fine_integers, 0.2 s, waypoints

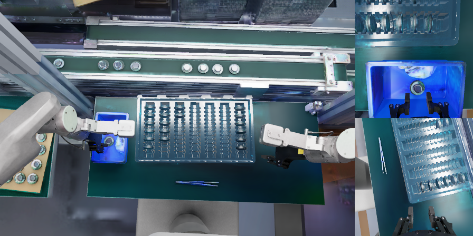R 292 -187 150, 8 46 -88, 98 -18 0, 28. L 325 281 43, 0 -21 -98, -100 -4 1, 30. Camera 183 53 961, 23 1 -97, 3 -100 0
29162,-18726,14977,-21307,-17844,-5287,2842,32522,28097,4278,21492,-20647,2178,3026

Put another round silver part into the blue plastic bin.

29151,-18726,14961,-21263,-17910,-5195,2994,41950,21494,12868,23476,-20417,528,3046
